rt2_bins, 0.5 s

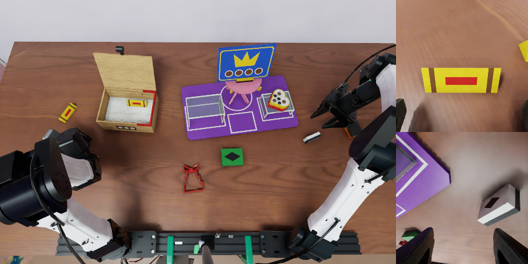R 376 -373 84, -14 43 -89, -58 -76 -28, 49. L 301 489 25, 41 75 -51, 88 -48 0, 94. Camera 67 36 793, 35 -1 -94, 0 -100 1

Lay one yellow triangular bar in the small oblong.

0 118 118 122 119 156 74 126 128 128 128 128 128 128 1
